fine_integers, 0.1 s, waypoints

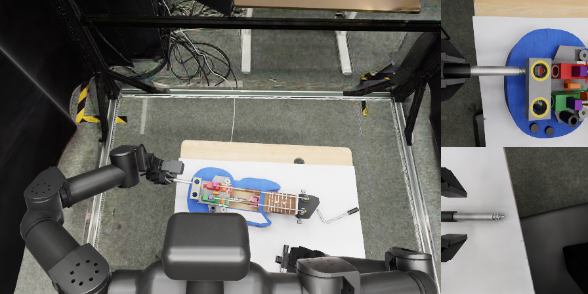R 83 -295 67, 3 -1 -100, 23 97 0, 50. L 387 185 128, -4 -29 -96, -99 11 0, 20. Camera 59 -16 1364, 36 -1 -93, 3 -100 2
8291,-29484,6744,3617,30863,-136,4980,38741,18474,12758,19374,-21609,2892,1994

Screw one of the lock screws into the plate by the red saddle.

8331,-29481,6770,3583,30866,-167,5076,38670,17550,12772,19355,-21587,2947,0
